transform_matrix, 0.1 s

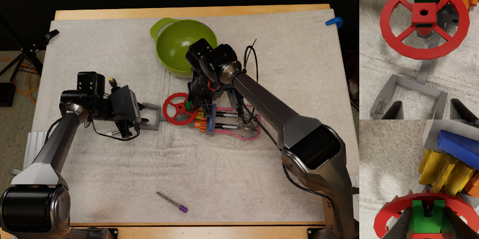R 371 41 74, -7 34 -94, -98 -22 -1, 22. L 335 183 85, 19 -63 -76, -96 -28 -1, 35. Camera -33 17 968, 37 6 -93, 0 -100 -7
right matrix: 0.209 -0.975 -0.069 0.371 -0.913 -0.220 0.343 0.041 -0.350 -0.009 -0.937 0.074; gripper: 0.022
left matrix: 0.204 -0.961 0.188 0.335 -0.727 -0.277 -0.628 0.183 0.655 -0.009 -0.755 0.085; gripper: 0.035

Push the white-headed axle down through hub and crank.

right gripper: 0.000
left matrix: 0.211 -0.956 0.202 0.325 -0.729 -0.292 -0.619 0.214 0.651 -0.017 -0.759 0.085
